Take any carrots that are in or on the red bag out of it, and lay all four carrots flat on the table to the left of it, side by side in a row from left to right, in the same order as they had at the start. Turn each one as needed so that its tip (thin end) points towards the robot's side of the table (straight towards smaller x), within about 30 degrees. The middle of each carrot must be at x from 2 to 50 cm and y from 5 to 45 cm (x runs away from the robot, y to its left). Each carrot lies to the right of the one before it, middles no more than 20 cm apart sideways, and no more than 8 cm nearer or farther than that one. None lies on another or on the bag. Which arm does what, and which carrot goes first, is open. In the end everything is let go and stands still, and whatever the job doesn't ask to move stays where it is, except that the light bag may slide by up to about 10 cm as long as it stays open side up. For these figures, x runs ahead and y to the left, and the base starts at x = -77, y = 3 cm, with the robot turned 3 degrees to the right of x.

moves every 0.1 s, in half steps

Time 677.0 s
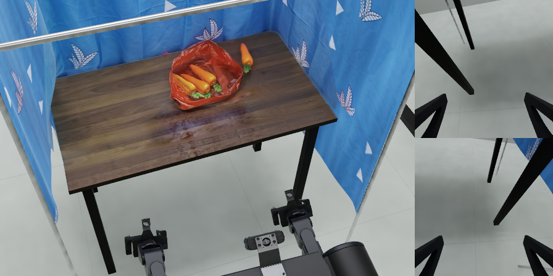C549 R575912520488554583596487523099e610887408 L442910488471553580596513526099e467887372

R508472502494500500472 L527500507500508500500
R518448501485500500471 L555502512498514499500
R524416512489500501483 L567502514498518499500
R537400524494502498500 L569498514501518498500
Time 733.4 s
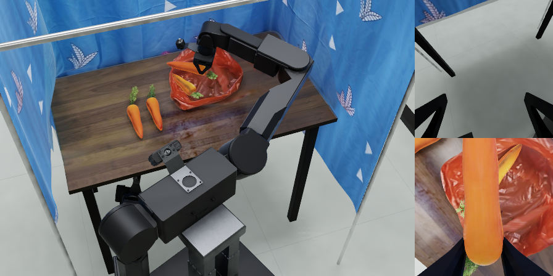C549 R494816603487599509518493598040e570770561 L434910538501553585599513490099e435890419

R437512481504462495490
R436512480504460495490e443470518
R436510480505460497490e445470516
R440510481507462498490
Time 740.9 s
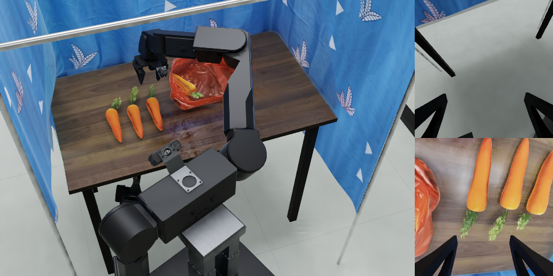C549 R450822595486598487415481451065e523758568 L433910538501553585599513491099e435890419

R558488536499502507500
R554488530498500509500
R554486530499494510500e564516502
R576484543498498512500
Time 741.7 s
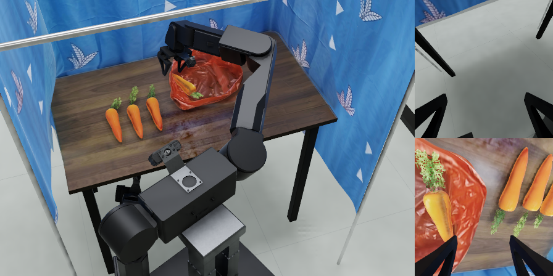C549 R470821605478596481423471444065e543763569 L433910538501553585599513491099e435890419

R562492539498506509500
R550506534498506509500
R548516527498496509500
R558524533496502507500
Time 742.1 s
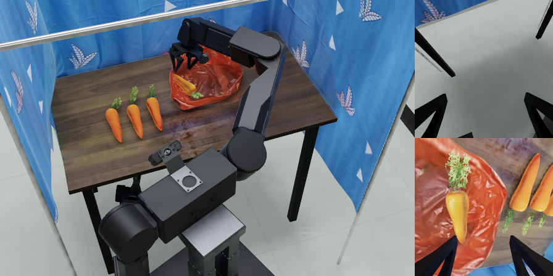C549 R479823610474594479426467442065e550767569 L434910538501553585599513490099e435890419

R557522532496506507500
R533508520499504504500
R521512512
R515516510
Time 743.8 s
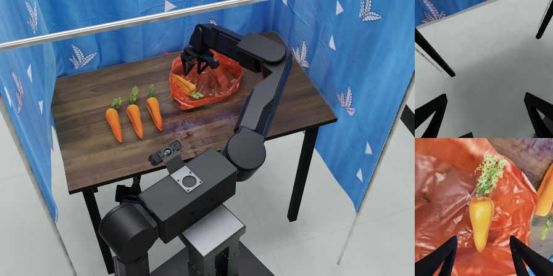C549 R486832614471593478426463443065e555772569 L434910538501553585599513490099e435890419

R503496503
hold
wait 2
R498504499500500500488
R498508496500500500488
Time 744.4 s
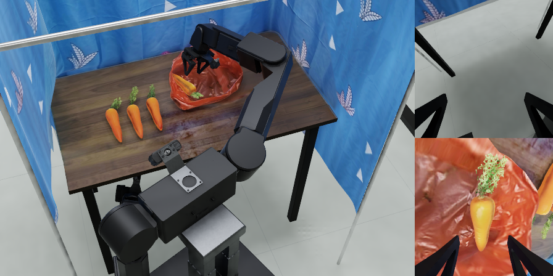C549 R486832614470593478426463444056e555772569 L434910538501553585599513490099e435890419

R498514493500498500494
R498518490
R497522487
R496522486
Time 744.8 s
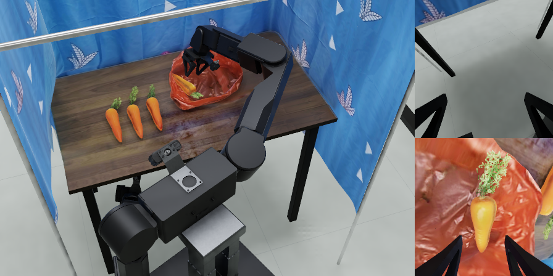C549 R486834614469593479426463444052e555773569 L434910538501553585599513490099e435890419

R496522486497500497500
R497522487
R497524487
R496524486
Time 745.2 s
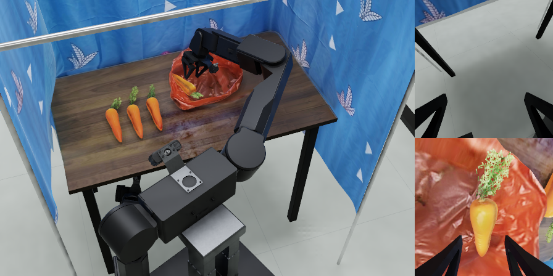C549 R485836614470593480426463444052e555774570 L434910538501553585599513490099e435890419

R497524485
R496522486e503516503
R496522486e502516504
R495522488
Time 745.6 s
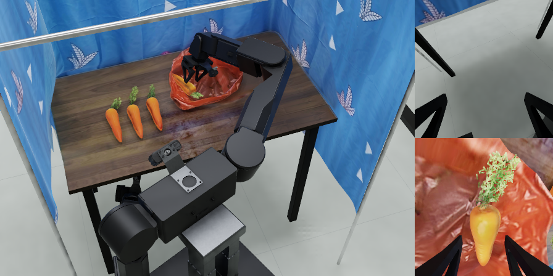C549 R485840612470593478425463445052e555776570 L434910538501553585599513490099e435890419

R493516489
R493518489
R492518488
R492518488
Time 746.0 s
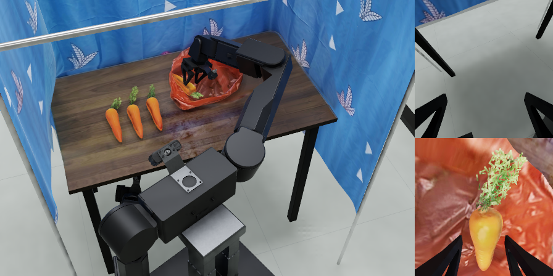C549 R484843612470593479425463445052e555777571 L434910538501553585599513490099e435890419

R492518488
R490520487
R489520485
R489520485
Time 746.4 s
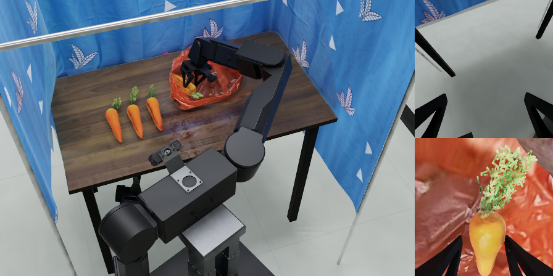C549 R484845611470593479425463445052e554778571 L434910538501553585599513490099e435890419

R489514488
R491510489
R492510488
R492506491
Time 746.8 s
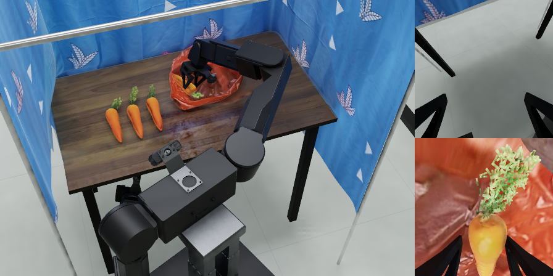C549 R484846611470593479425463445052e554778571 L434910538501553585599513490099e435890419

R492504491
R492506491
R492504491
R492502494
R493500496
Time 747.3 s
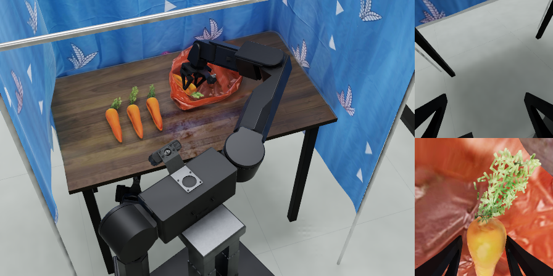C549 R484847610470593478425463445052e554778571 L434910538501553585599513490099e435890419

R494500498
hold
hold
hold
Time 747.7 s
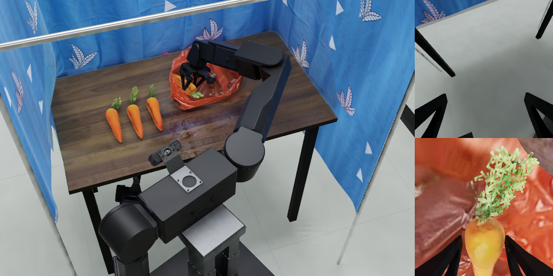C549 R483847610471593478426463444052e554778571 L434910538501553585599513490099e435890419

R500498500500500500460
R500498500500500500460
R500498500500500500462
R500498500500500500463
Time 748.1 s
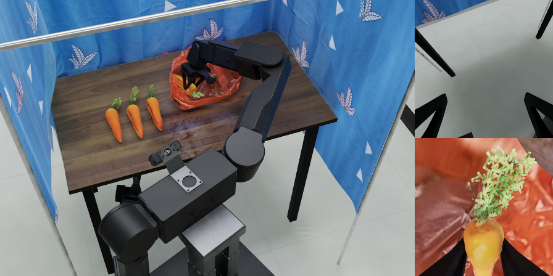C549 R483847610471593478426463444038e554778571 L434910538501553585599513490099e435890419

R500498500500500500463
R500498500500500500463
R509472495
R521446491
R546422486507512504490
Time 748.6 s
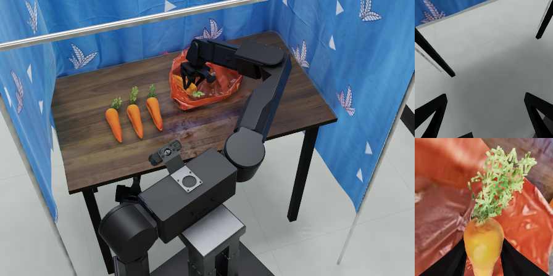C549 R484842607473593477425464445038e556777570 L434910538501553585599513491099e435890419

R574412487510526506490
R575416482512532508490
R553422487512534508490
R520432488510526506490
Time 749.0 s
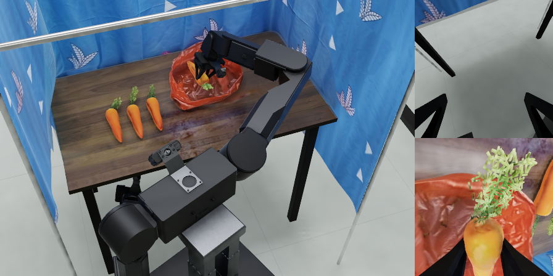C549 R495828605467594489414465462038e571774562 L434910538501553585599513490099e435890419

R505436497511522509490
R504462501508512506490
R507478504505504504490
R510492506
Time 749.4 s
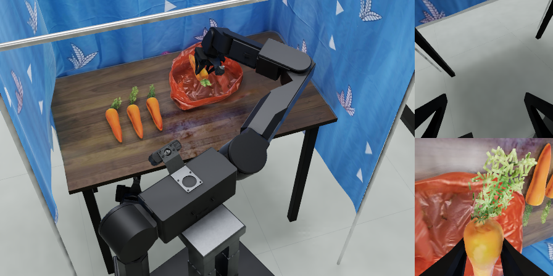C549 R495823604465593494413465466038e573773560 L434910538501553585599513490099e435890419

R510492506
R510492506
R510492506
R509492505
R507494504
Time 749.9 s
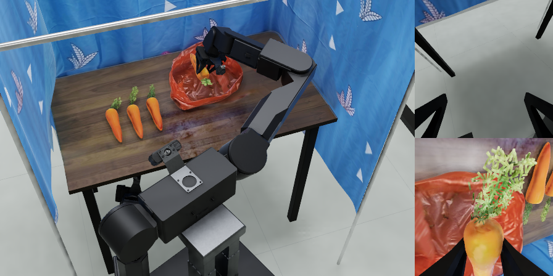C549 R496822604464593495413464467038e574773560 L434910538501553585599513490099e435890419

R503496503
R503498503
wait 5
R490476497499506502490
R482452493496514505490
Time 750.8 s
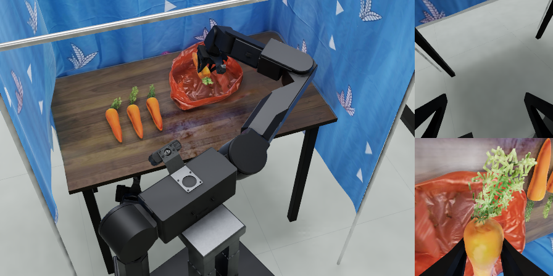C549 R497820605463593496411464473038e574773560 L434910538501553585599513490099e435890419

R459456487495522509490
R442474482494528510490
R435492472489526509490
R436502470488526511490
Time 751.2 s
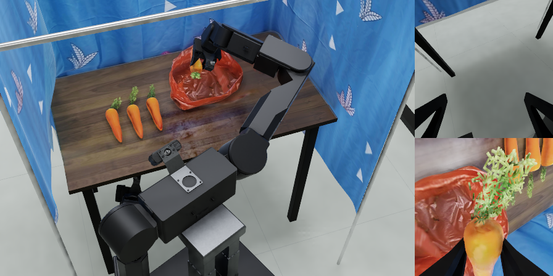C549 R489814603454589502411454498038e572772560 L434910538501553585599513490099e435890419

R441510471487526510490
R441508471485524511490
R439504473484524510490
R441504477481526507490
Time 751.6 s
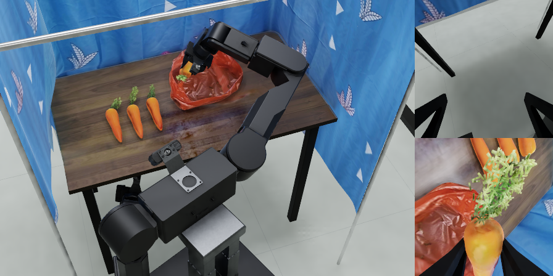C549 R480815598447585504418447523038e569775564 L434910538501553585599513490099e435890419

R440502484479528506490
R442504485478528505490
R445506488476528498490e453472515
R448510490475530495490e448452509
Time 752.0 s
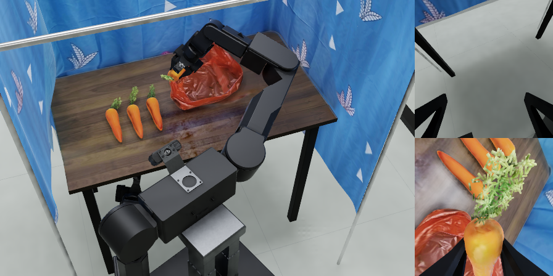C549 R470815594445584502428451549038e562775567 L434910538501553585599513490099e435890419

R450508492479530488490
R452502486479528485490
R452506486481526482490
R453506484484526479490
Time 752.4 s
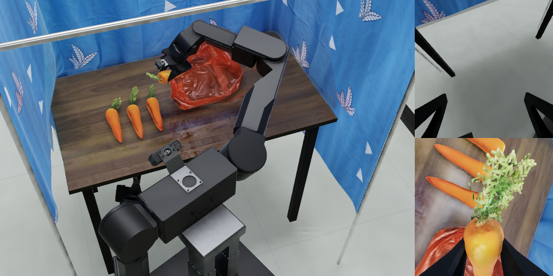C549 R461815591453588500438467571038e552765567 L434910538501553585599513490099e435890419

R453504484484528479490
R453504484487528478490
R454504483487526478490e438482505
R456502481487526478490e443496509
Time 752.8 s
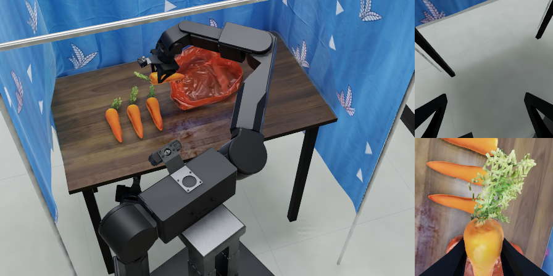C549 R454814589466594500453483586038e541757567 L434910538501553585599513490099e435890419

R447504479487528484490
R447514473487528481490
R449514470488528480490e435496506
R449512473491528479490e436500504
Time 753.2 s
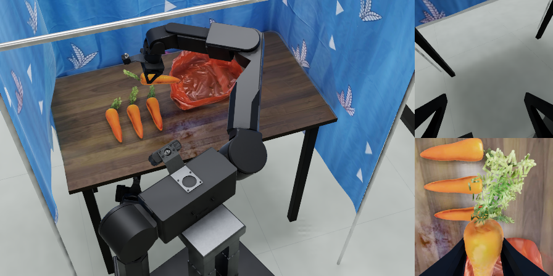C549 R446814587477597501475494597038e531755567 L434910538501553585599513490099e435890419

R443512465488528487490
R443516468490530487490
R446514468492532488490
R449514470492532488490
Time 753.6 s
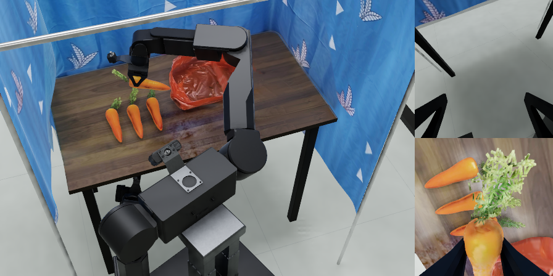C549 R437814584483599499502501600038e521754566 L434910538501553585599513490099e435890419

R446510468492532491490e443502496
R445510469492532494490e443508499
R440510465492532501490
R442516467491534498490
